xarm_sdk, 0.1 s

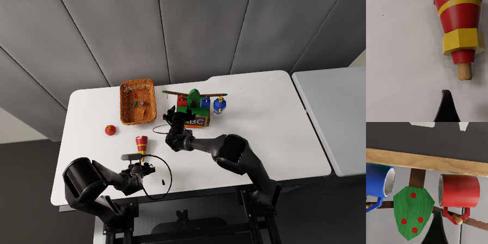R 424 -2 164, 89 -17 -42, 14 98 -10, 57. L 202 208 48, 59 2 -81, 1 -100 -2, 40. Camera -80 21 982, 47 -3 -88, -9 -100 -1
right.set_servo_cartesian([424.1, -2.4, 163.6, -166.6, 64.4, -176.2])
right.set_gripper_position(487)
left.set_servo_cartesian([202.2, 207.6, 48.0, -178.8, -36.3, 0.1])
left.set_gripper_position(337)

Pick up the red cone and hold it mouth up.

right.set_servo_cartesian([424.2, -2.5, 163.6, -166.6, 64.4, -176.2])
right.set_gripper_position(494)
left.set_servo_cartesian([220.3, 205.6, 30.4, -179.8, -36.9, 1.1])
left.set_gripper_position(333)
